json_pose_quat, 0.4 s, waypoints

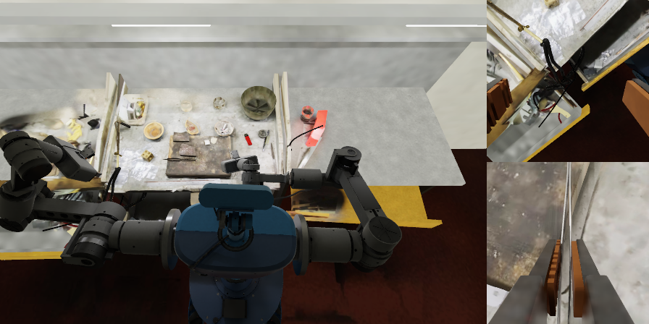R 400 31 70, 49 25 -84, 34 -94 -8, 6. L 222 486 342, 29 -2 -96, -64 -74 -18, 68. Camera -165 -13 1140, 47 0 -88, 4 -100 2
{"right": {"position": [0.400, 0.031, 0.070], "rotation": [0.085, -0.946, -0.157, -0.272], "gripper": 0.006}, "left": {"position": [0.222, 0.486, 0.342], "rotation": [0.042, -0.923, 0.355, -0.140], "gripper": 0.068}}

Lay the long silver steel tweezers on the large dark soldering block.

{"right": {"position": [0.413, 0.069, 0.075], "rotation": [0.150, -0.884, -0.367, -0.247], "gripper": 0.000}}
